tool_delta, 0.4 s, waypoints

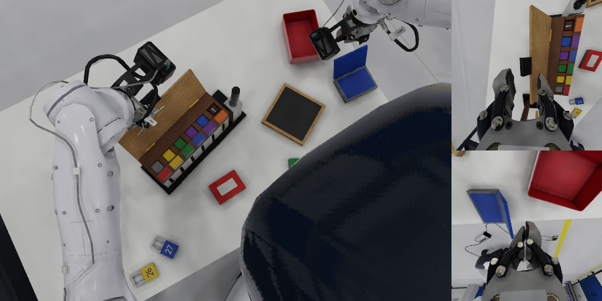R 297 932 458, 0 100 0, -43 0 90, 0. L -166 795 253, 16 90 40, 71 17 -68, 43. Camera 1023, 0 98 19, 100 0 0

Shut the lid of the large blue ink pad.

R505478518500500500500 L500500500500500500499
